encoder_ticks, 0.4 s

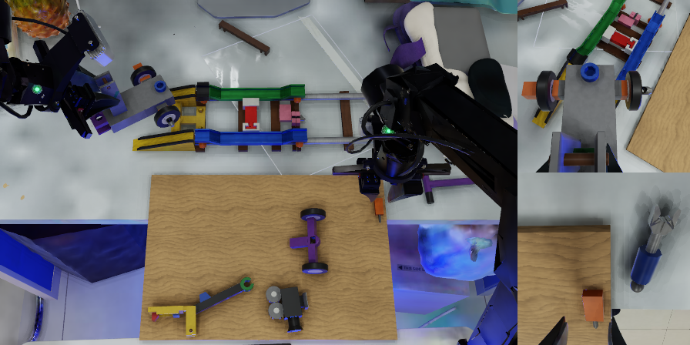R joints 16 105 72 -64 -4 16, 279 -212 36, -17 1 -99, -3 -100 -1, 22. L joints -3 99 87 -54 39 50, 396 186 174, 28 -66 -70, -88 -47 9, 22. Camera -5 -2 855, 37 -2 -93, -4 -100 1
2229,3242,2869,1316,1999,2236,22,2019,3174,3038,1437,2493,2619,22

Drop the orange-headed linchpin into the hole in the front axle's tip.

2232,3250,2846,1350,2003,2242,22,2019,3174,3038,1437,2493,2619,0
